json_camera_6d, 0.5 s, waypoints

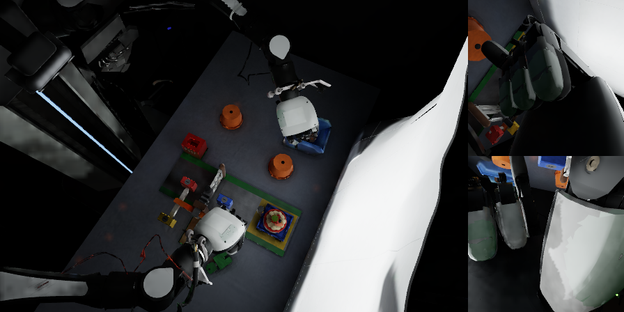R -36 209 692, -19 16 97, -70 67 -25, 87, tips 30 128 74, 31 15 82, 22 75 8, 38 73 -4, 53 71 -16. L 177 -70 790, -5 38 92, 22 91 -36, 29, tips 27 -101 79, 26 -46 81, 19 -74 16, 35 -73 4, 52 -73 -8. Camera 850, 0 -37 -93
{"right": {"position": [-0.036, 0.209, 0.692], "rotation": [0.686, 0.727, 0.018, -0.702, 0.668, -0.248], "gripper": 0.087, "thumb": [0.030, 0.128, 0.074], "index": [0.031, 0.015, 0.082], "middle": [0.022, 0.075, 0.008], "ring": [0.038, 0.073, -0.004], "little": [0.053, 0.071, -0.016]}, "left": {"position": [0.177, -0.070, 0.790], "rotation": [0.973, -0.188, 0.133, 0.224, 0.906, -0.360], "gripper": 0.029, "thumb": [0.027, -0.101, 0.079], "index": [0.026, -0.046, 0.081], "middle": [0.019, -0.074, 0.016], "ring": [0.035, -0.073, 0.004], "little": [0.052, -0.073, -0.008]}}

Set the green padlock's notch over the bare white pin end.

{"right": {"position": [-0.042, 0.300, 0.745], "rotation": [0.534, 0.844, -0.057, -0.834, 0.514, -0.203], "gripper": 0.093, "thumb": [0.030, 0.127, 0.074], "index": [0.031, 0.015, 0.082], "middle": [0.022, 0.075, 0.008], "ring": [0.038, 0.073, -0.004], "little": [0.053, 0.071, -0.016]}, "left": {"position": [0.177, -0.070, 0.790], "rotation": [0.973, -0.186, 0.134, 0.223, 0.906, -0.360], "gripper": 0.034, "thumb": [0.027, -0.101, 0.079], "index": [0.026, -0.046, 0.081], "middle": [0.019, -0.074, 0.016], "ring": [0.036, -0.073, 0.004], "little": [0.052, -0.073, -0.008]}}
